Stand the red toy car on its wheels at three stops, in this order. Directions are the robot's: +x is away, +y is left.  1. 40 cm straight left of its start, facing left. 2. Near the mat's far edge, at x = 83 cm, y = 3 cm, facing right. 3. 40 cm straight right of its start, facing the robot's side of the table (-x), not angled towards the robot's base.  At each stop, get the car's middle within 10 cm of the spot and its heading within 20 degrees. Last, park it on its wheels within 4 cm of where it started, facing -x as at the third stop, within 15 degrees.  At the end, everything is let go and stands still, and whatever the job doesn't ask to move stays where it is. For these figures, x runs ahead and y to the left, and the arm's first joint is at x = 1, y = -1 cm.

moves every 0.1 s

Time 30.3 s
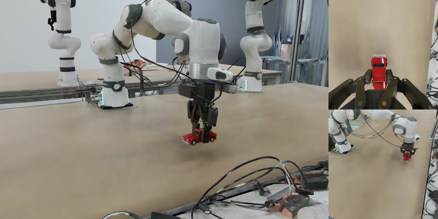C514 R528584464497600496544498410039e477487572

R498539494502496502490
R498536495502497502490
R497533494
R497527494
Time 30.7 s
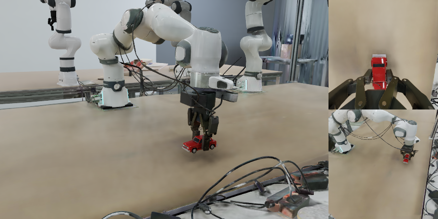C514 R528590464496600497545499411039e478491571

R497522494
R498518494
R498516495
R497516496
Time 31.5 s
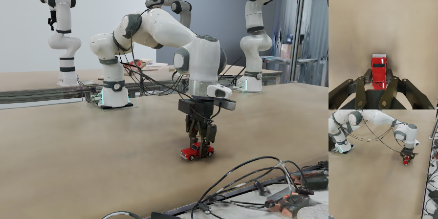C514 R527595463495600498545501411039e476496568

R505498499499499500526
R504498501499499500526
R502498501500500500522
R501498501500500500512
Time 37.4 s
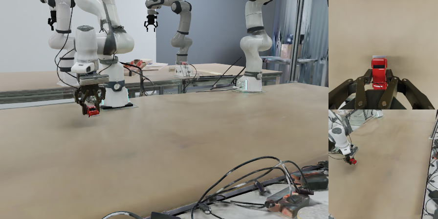C514 R416586554498600510415504447039e410431628

R482499494494509501490
R485505490494507501490
R485509488494506502490
R485514487495505503490
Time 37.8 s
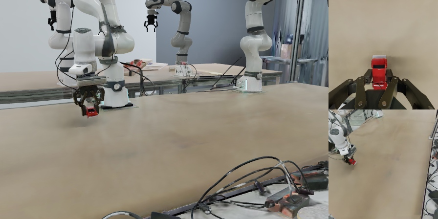C514 R415588557501600508413504452039e410431628

R485518485496504504490
R486519484497502504490
R485518482498501505490
R483512481498500506490
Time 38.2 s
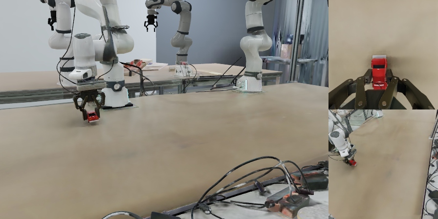C514 R415594558502600507412505454039e414431622

R483506480497500506490
R483500479496500505490
R485497480497501504490
R486497482497501503490
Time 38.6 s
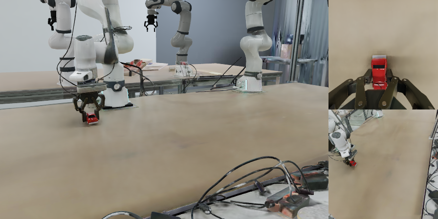C514 R414595557500600507412503453039e418431618

R486497482497501503490
R487497483497501503490
R490498487498500503490
R494499492499500502526
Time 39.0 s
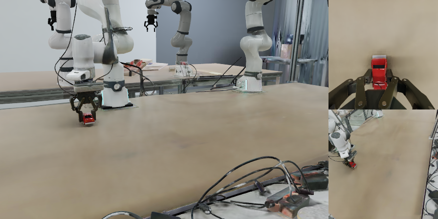C514 R411594553498600505411500454039e419431616

R498500497500500501526
R501500499500500500526
R503500500500500500522
R504500501500500499512
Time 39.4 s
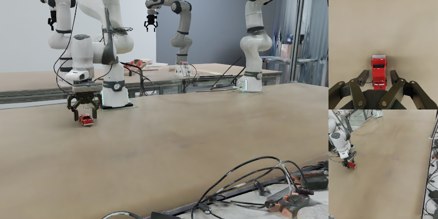C514 R410594553497600504411499454063e420431615

R504500501
R504500501
R503500501
R502500502
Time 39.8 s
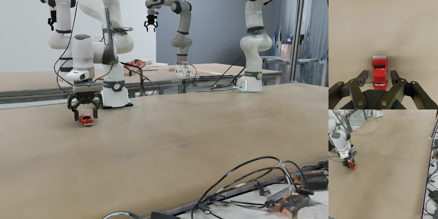C514 R411594553497600505411500454064e420431615

R501500502
R501500502
R501500502
R501500502
R501500502
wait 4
R501500500500500500460
R501500500500500500460
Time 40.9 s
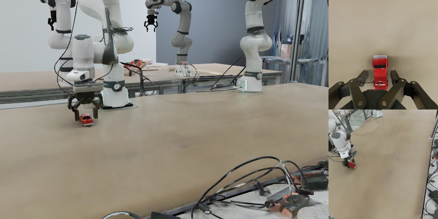C514 R411595553497600505411500454058e420431615

R501500500500500500460
R501499500500500500460
R501499500500500500460
R501499500500500500461
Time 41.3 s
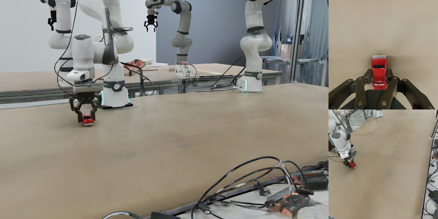C514 R411595553497600505411500454039e420431616

R501499500500500500461
R501499500
R500499500
R500499500
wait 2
R500492500
R500485500
R507475499
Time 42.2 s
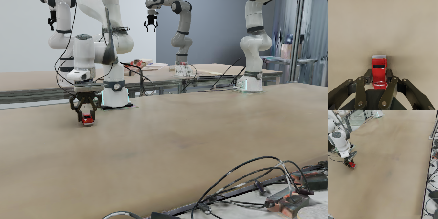C514 R410594554495600506412498453039e418431618

R515466496499501498490
R532464495498501497490
R547465495498501497490
R563473501498501497490
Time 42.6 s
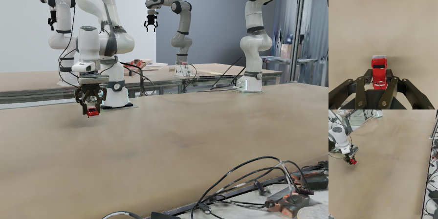C514 R419584552496600505411499454039e411431630

R573483507
R580492516
R585498522
R586501528
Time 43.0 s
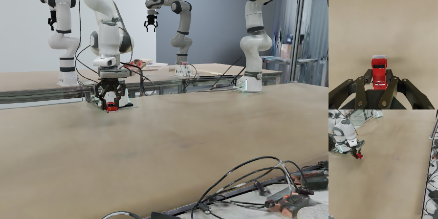C514 R441581555497600502412498453039e410431633

R585502532503501499490
R582502538503501499490
R579503543503501499490
R575504549503501499490
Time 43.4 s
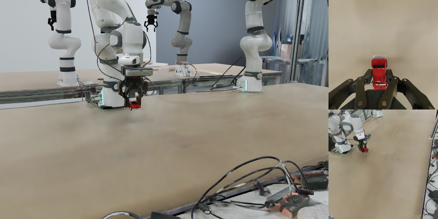C514 R465580565497600502412498453039e414430631

R572505553503501499490
R567505556503501500490
R563506558
R555508557
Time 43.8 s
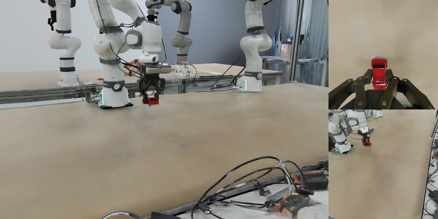C514 R485579580498600502412499453039e417430630

R548510555
R538513549503501500490
R532516542
R525521533
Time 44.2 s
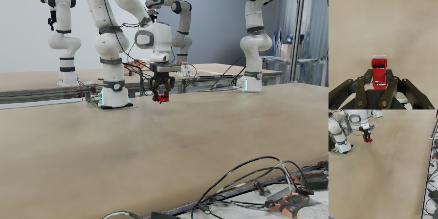C514 R496579593499600503412500452039e420429629

R519524526502502501490
R513529519502502502490
R509532514502502502490
R507534510502502502490
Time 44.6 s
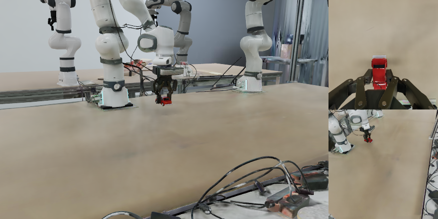C514 R499584597499600503412500453039e427429628

R506535508502502501490
R505533507
R504531505
R503524504
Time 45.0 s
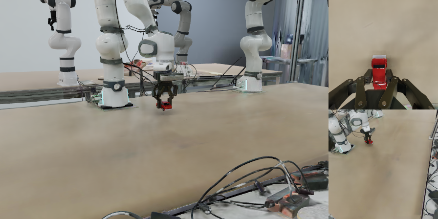C514 R499590598499600503411501455039e436429625

R503518502
R504512501
R505510501
R505509501
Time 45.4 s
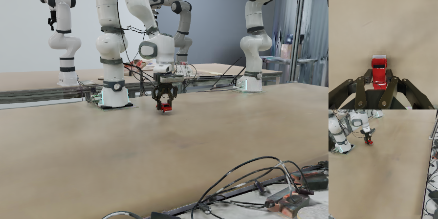C514 R499592598498600504411500455039e439430625

R504509502
R503509501
R501508499
R500506498500500501526
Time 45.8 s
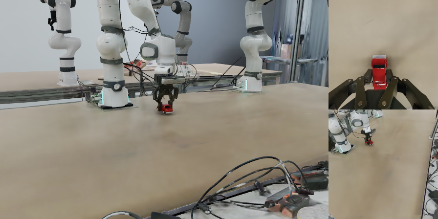C514 R500594599498600504411500454039e442430624

R499503498500500501526
R500500499500500500526
R500498501500500500522
R499497502500500500512
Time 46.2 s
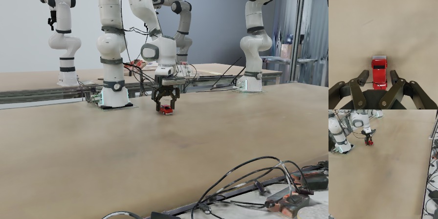C514 R500595598497600504411499454063e444431624

R499497502
R499497502
R498497502
R498497502
R498497502
R498498502
R498498502
R498498502
R501492501
R503486500
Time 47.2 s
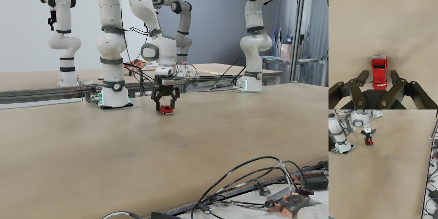C514 R500594599497600504412499453064e443431624

R507477499
R511469496
R515461493
R517455491
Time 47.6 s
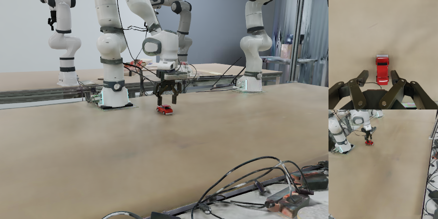C514 R503587599497600505412499453064e435429626

R516456490
R515459489
R510472491
R505485492
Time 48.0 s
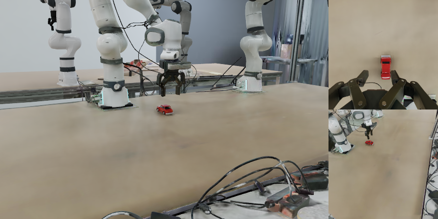C514 R507575598498600506412501453064e425429628

R502495493
R500500494
R500501494
R500501494
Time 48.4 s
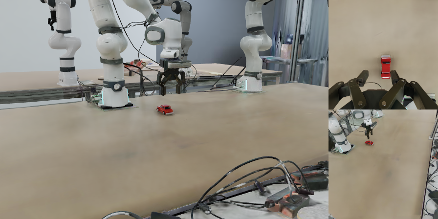C514 R507574597498600505412501453064e424429628

R501501494
R501501496
R501501497
R502501498
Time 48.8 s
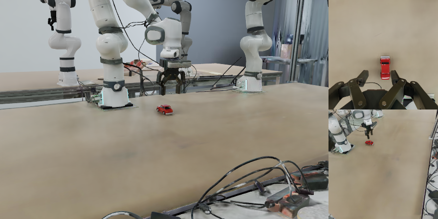C514 R507574597498600504411500454064e424429629

R502502499
R501502499
R501503499
R500503499
R501503499
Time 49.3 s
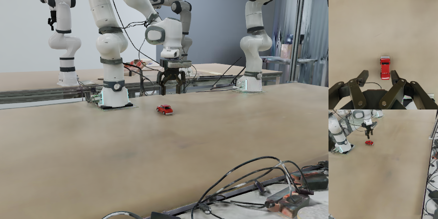C514 R507574596497600504411500454064e425429628

R501502500
hold
hold
hold
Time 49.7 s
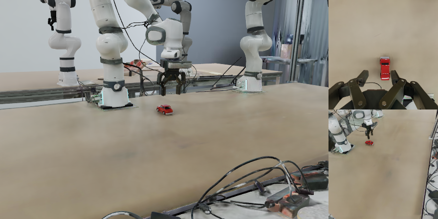C514 R507575596497600504411499454064e426429628

hold
hold
hold
hold
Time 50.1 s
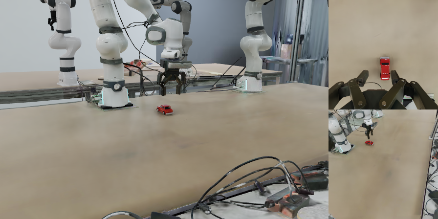C514 R507575596497600504411499454064e426429628

hold
hold
hold
hold
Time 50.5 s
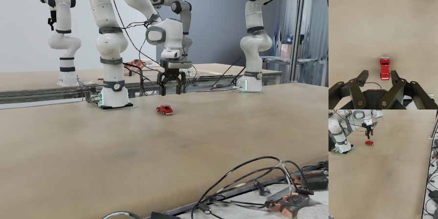C514 R507575596497600504411499454064e426429628

hold
hold
hold
hold
